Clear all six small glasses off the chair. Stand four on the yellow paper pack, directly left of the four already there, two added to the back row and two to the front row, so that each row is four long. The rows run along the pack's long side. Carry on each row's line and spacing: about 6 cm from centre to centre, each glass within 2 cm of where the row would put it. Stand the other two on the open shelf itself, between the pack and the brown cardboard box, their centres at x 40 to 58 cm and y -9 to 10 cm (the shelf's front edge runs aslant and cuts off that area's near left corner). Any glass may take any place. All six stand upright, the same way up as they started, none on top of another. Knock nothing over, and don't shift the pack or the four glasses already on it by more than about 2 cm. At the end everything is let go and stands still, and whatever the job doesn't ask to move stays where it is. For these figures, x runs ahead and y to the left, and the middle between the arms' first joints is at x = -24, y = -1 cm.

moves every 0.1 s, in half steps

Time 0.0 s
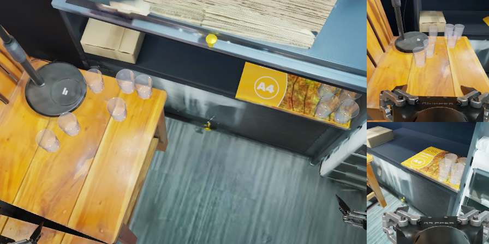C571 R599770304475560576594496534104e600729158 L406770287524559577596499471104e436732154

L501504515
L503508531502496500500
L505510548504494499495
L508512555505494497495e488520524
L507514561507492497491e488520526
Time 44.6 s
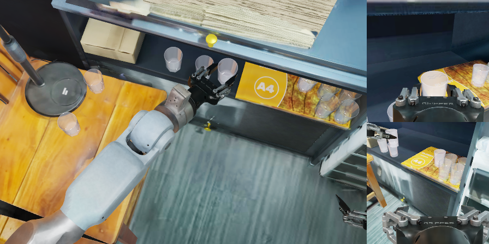C571 R599770304475560576594496534104e600729158 L529768379563538568574499432048e424741259

L567516501500522502490
L568516499500522502490
L568520499500520502490
L566522501500518500490
L566524501500518500490
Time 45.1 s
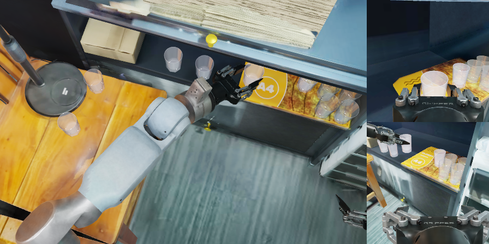C571 R599770304475560576594496534104e600729158 L545771378573538556561499421048e431740267

L563526502500516502490
L564526506500512502490
L564526508500510500490
L538518505500506500490
L528518511
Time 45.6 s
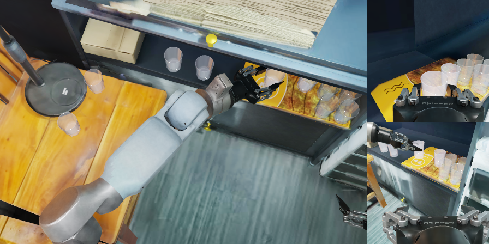C571 R599770304475560576594496534104e600729158 L560777379579538549553499415048e443739275

L531516517
L538514513
L524510510
L514514509
L513516507
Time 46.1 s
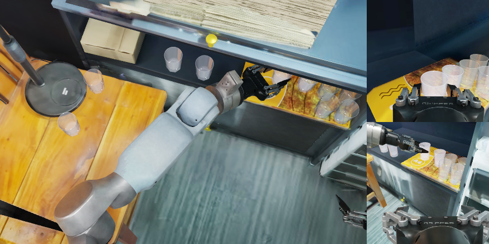C571 R599770304475560576594496534104e600729158 L566779382579538549553499415048e449739277

L511518505
L509514504
L509510504
L509510504
L510510502e505488513
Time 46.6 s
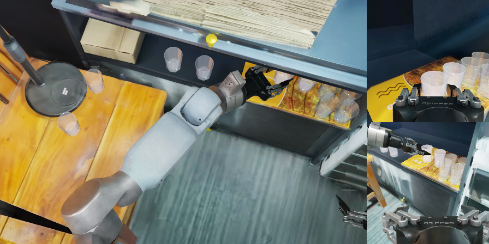C571 R599770304475560576594496534104e600729158 L569782383579538549553499415048e452739278

L509512504e503486513
L503508503
L502504502
hold
hold
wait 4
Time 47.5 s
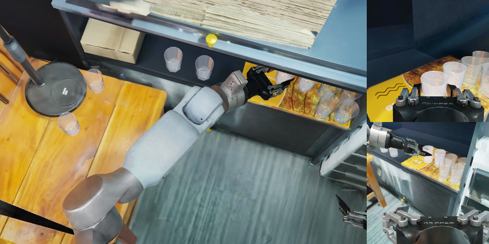C571 R599770304475560576594496534104e600729158 L570783384579538549553500415048e453737280

L500502498500500500519
L500504498500500500519
L497502497500500500516
L495500497500500500505
L480490489
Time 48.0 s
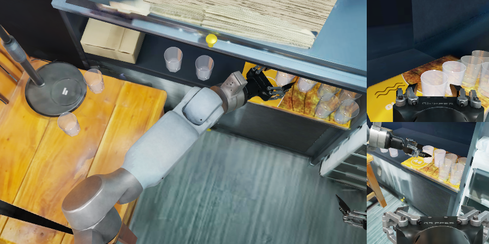C571 R599770304475560576594496534104e600729158 L569783384579538548552500415065e453737280

L469480483e455492492
L456470476e440492486
L454464469
L446468469500498500500
L441474472500496500500
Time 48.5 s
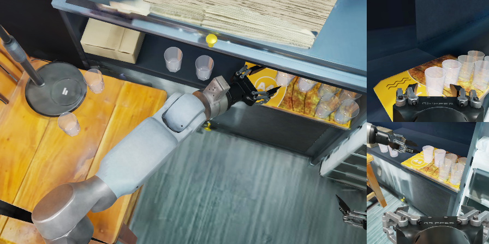C571 R599770304475560576594496534104e600729158 L556777377578539549554500416065e437736274

L438482474500494500500
L435488477500492500500
L434492477500490500500e452514448
L433494479500488500500e455516445
L433492479500488498500
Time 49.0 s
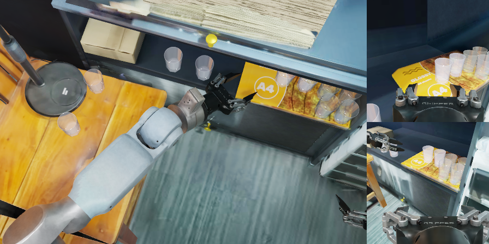C571 R599770304475560576594496534104e600729158 L541776373573540555560500420065e426738265

L433492479500488498500
L431494480500488500500
L433494479500488500500
L431494478500486500500
L433494479500486500500e468506441
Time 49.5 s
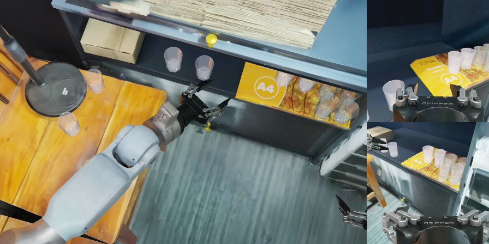C571 R599770304475560576594496534104e600729158 L522775367566540564570500429065e414737251

L433494479500486500500e473506440
L431494480500484500500
L431496478500484502505
L433494479500484500505
L433494479500484500500
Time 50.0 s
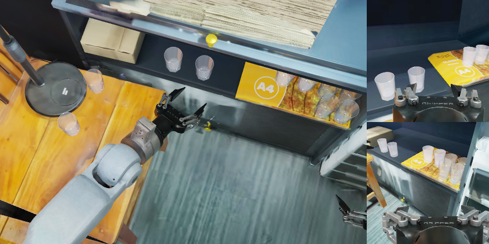C571 R599770304475560576594496534104e600729158 L504775363555541573580500439069e406736238

L431496478500484500500
L433496479500484500500
L431496480498484500500e481492447
L433496481498484500500e483492447
L429496480500482502500
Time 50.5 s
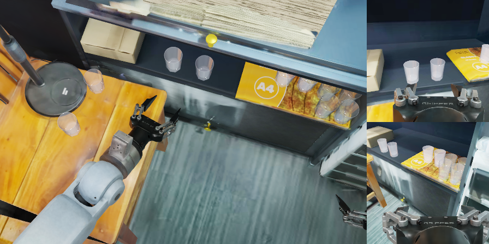C571 R599770304475560576594496534104e600729158 L487775358544542580588499452070e400732226

L431496478500484502500
L433496479500484500500
L431496480500484500500
L431498478500486502500
L431496480500486502505e487478458
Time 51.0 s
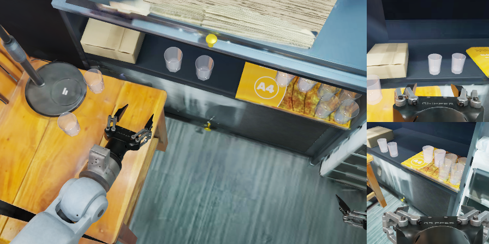C571 R599770304475560576594496534104e600729158 L469775353532543585594500465070e395725216

L433498481500484500505e489480459
L431498480498484500500
L431498480498486502500
L430494482500486502500
L431498480500486500500
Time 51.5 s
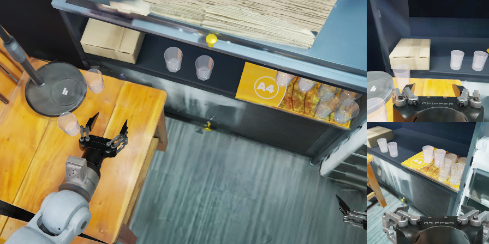C571 R599770304475560576594496534104e600729158 L452775348520544588598499478074e391716209

L431500480500488500500e488464471
L431502480500488502500e488464471
L431504480500488502500
L431506480500490502500
L456504488
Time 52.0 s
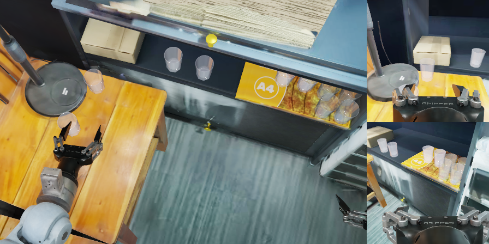C571 R599770304475560576594496534104e600729158 L435776343511544589599500488074e388706204

L463506490500496500500
L463506490500496500500
L456508488500494502500
L473504494
L479506495
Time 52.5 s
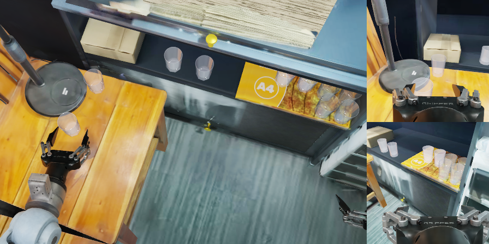C571 R599770304475560576594496534104e600729158 L428778341508544589600499491074e386701203

L479504495
L479504495
L484504496500498500500e501498494
L486502497e502502492
L488502497
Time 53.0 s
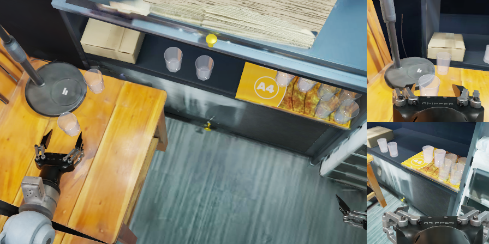C571 R599770304475560576594496534104e600729158 L424779340507544589600499492074e386699202

L488502499
L488502499
L490500500
L494498501
L498496502
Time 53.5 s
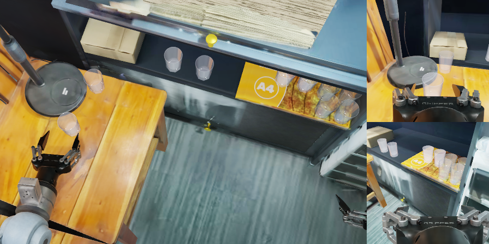C571 R599770304475560576594496534104e600729158 L422780339507544589600499492074e386699202

L498496502
hold
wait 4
L502512509
L502524519
L502536527
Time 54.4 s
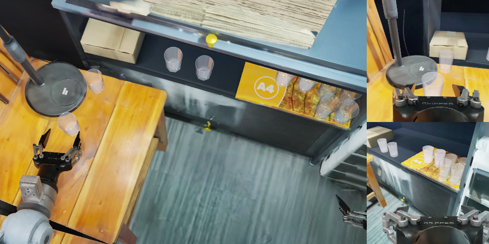C571 R599770304475560576594496534104e600729158 L422782341508544589600499492074e387703201

L501540533
L501532531
L499524531
L500514527500498500485
L501512523500498500485
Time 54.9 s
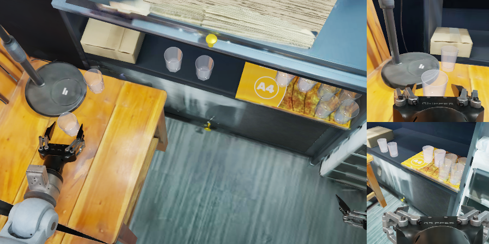C571 R599770304475560576594496534104e600729158 L422789349507544590600499493067e392717204

L501506513500500502460
L501504504500500500467
L502502500500500500478
L502502498500500500482
L502502498498500500482
L502502498498500500482
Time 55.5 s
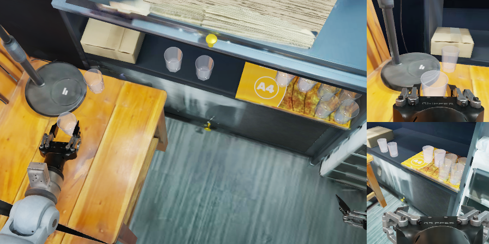C571 R599770304475560576594496534104e600729158 L422789350507544590600500493048e392718204

L502484498
L502466498
L502438502
L501420504e486460491
L503442505e492478492
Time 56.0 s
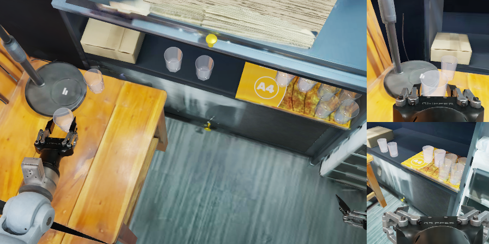C571 R599770304475560576594496534104e600729158 L422778350507545589600499493048e389712204

L503476503
hold
hold
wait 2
L518494502
L536492504
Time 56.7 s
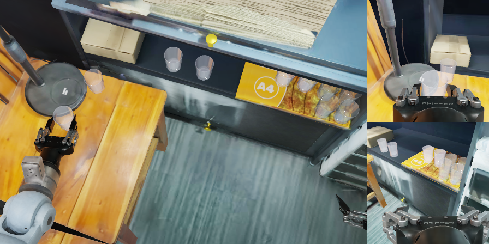C571 R599770304475560576594496534104e600729158 L424777350506545589600500493048e390712203

L560488506502504500490
L570488506502508500490
L577486505500510498490
L574486507500510498490
L574484507502512500490e519538508
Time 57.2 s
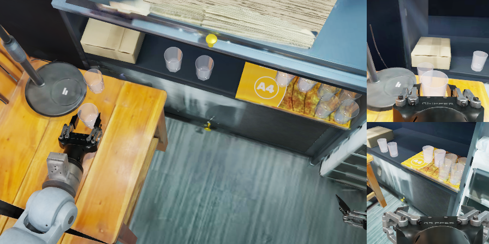C571 R599770304475560576594496534104e600729158 L440775351512545588599500486048e393719206

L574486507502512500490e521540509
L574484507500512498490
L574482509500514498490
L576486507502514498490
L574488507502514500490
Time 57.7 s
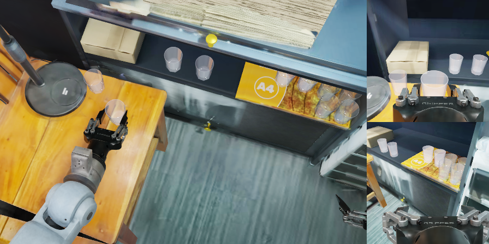C571 R599770304475560576594496534104e600729158 L458772352522545587597500476047e397727210

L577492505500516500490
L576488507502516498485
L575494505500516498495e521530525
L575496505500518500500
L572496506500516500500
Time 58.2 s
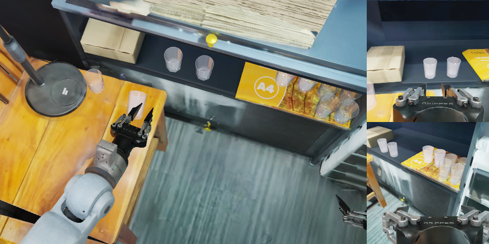C571 R599770304475560576594496534104e600729158 L477770354534544583592500462030e401733216

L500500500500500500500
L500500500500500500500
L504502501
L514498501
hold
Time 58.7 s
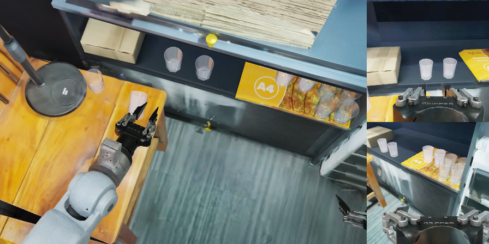C571 R599770304475560576594496534104e600729158 L478770354535544583592499461030e401734218

hold
L492508506487498505506
L483514512473494512506
L481502520470490514512
L485498521471490512509e474444597
L488500518471492512513e448386619
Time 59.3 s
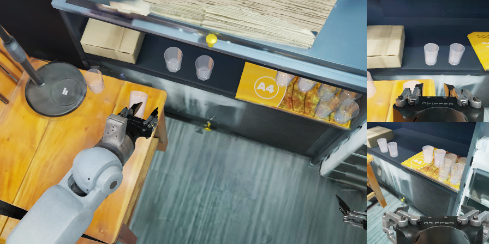C571 R599770304475560576594496534104e600729158 L476774356526567570595497467043e401729233

L473502519469494518508
L477502519470494516512
L477502521470492516508
L475504521468492515513
L477502521468492513509
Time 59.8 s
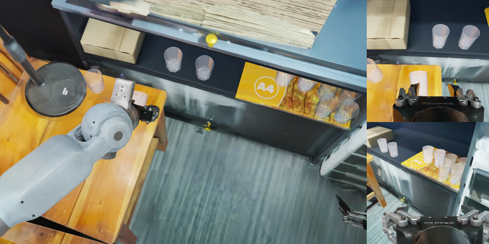C571 R599770304475560576594496534104e600729158 L473776358515587546597497474060e397699260

L468500525470490514513
L470502522473492512508
L473498520483494511505e542396557
L474500517488496508508e538420539
L479504512488496506508
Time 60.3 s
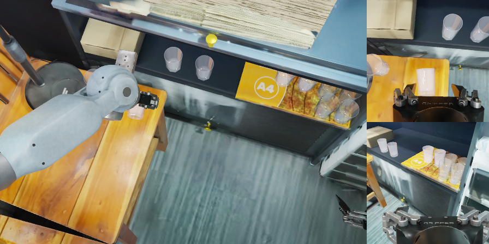C571 R599770304475560576594496534104e600729158 L469777361507596529598499479074e407673276

L480504514488496506506
L485504511487496505500e557424538
L481502512488496506500e569416538
L478498514494496507500
L479498510499498506500
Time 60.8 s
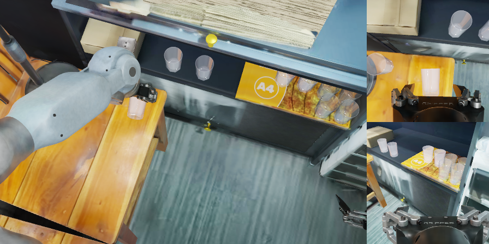C571 R599770304475560576594496534104e600729158 L467778362504598520598500482077e419659284

L491500502
hold
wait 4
L501514504500498500500
L500528508500494500500
L502546509498492500500
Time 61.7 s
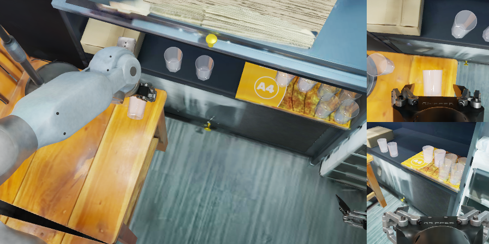C571 R599770304475560576594496534104e600729158 L466780364503598520599500484077e420660285

L502554511498492500500e533514526
L502556511e535512526
L496550509
L496542507
L501536506
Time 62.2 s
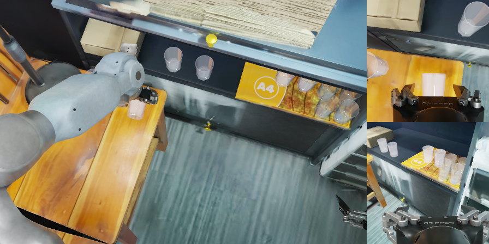C571 R599770304475560576594496534104e600729158 L467792366502598520599500487077e426665290

L501528506500500500482e522504513
L501522504500500500482e524498514
L498510502500500502460
L498502502500498500467
L500500502500498500477
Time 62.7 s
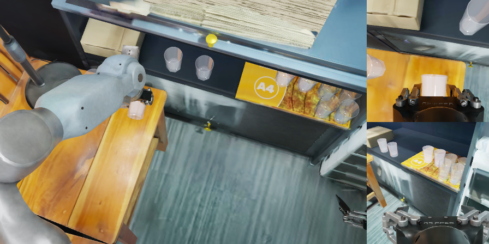C571 R599770304475560576594496534104e600729158 L467797367502598519599500487047e429665292

L500500502502500500484
L500500500502500500484
L502502498500500500484
L500484500
L500466500
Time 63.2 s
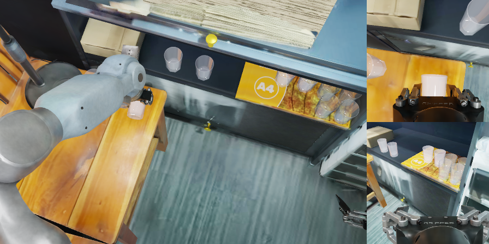C571 R599770304475560576594496534104e600729158 L467795367502598519599501487047e429664292

L502438502
L503422503
L505434505
L503456503
L502482498e507480497
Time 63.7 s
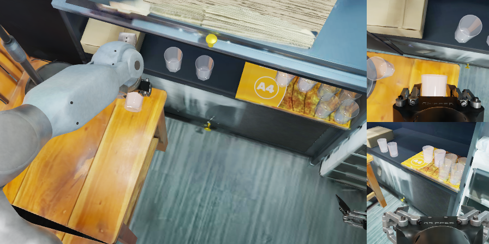C571 R599770304475560576594496534104e600729158 L467782367502598520599500487047e427656289

L502492500e508486500
hold
hold
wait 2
L521498499502502498490
L537496498506504499490
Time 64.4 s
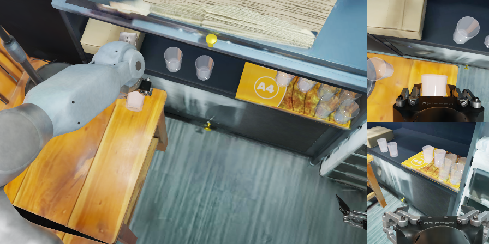C571 R599770304475560576594496534104e600729158 L469781367502598521599501487047e428654289

L559494495513508497490
L571492494517512496490
L574496488519516496490
L574496488522516495490
L577498487524518493490
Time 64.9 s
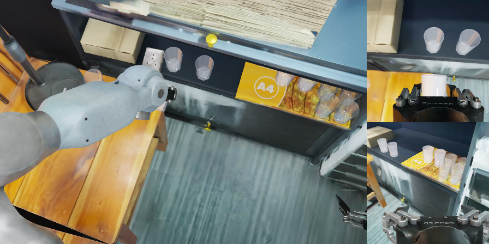C571 R599770304475560576594496534104e600729158 L486779367509592539597501476047e429654289

L577498487525518491490
L575502484525518489490e482530500
L573504484527520490490e479540501
L573506484527520488490
L573506484528520486490
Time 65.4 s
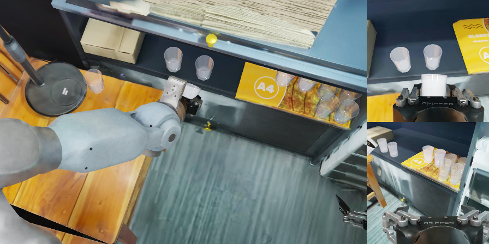C571 R599770304475560576594496534104e600729158 L502778366523579557592501461047e426659289

L569506485526520485490
L566510482524520485490
L565506486526520483490e492558506
L565508486526520483490e492566506
L562508488523518481490
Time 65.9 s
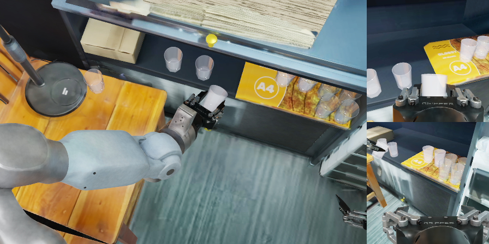C571 R599770304475560576594496534104e600729158 L522778364547555569582500443047e426673291

L563504492523520481490
L563504494525520481490
L561508493523518481490e506582501
L563508494521518478490e501594494
L564502498522518476490
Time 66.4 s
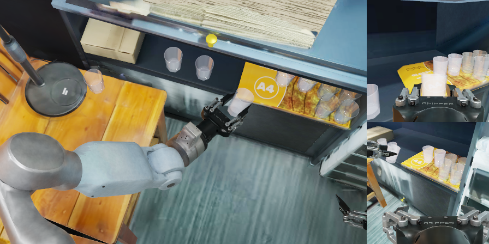C571 R599770304475560576594496534104e600729158 L539777362568528567570499429047e428691292

L564502498521518478490
L568502497519518478490e517606481
L568502499517516477490e513616470
L561502504516510477490
L565500503515512479490
